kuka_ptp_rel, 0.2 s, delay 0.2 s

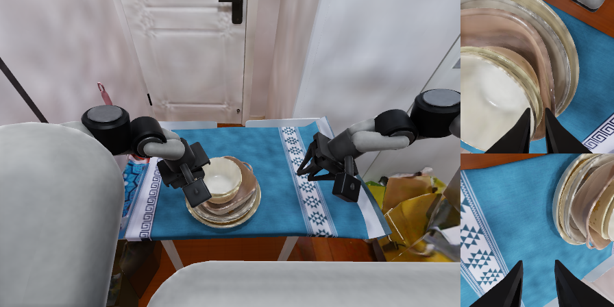R joints -34 76 -41 -127 -36 -44 -43, 395 -114 135, 7 49 -87, 12 86 50, 29. L joints -21 80 -32 -141 -30 -18 -66, 388 143 105, 10 -20 -97, -44 87 -22, 13. Torso joints 560. Base. Camera 63 60 547, 69 0 -72, 1 -100 0

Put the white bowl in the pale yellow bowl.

R: GRIP(30.4)
L: PTP_REL {A1 -2.09, A2 7.74, A3 0.97, A4 1.66, A5 3.46, A6 -6.26, A7 5.93}
L: GRIP(37.8)
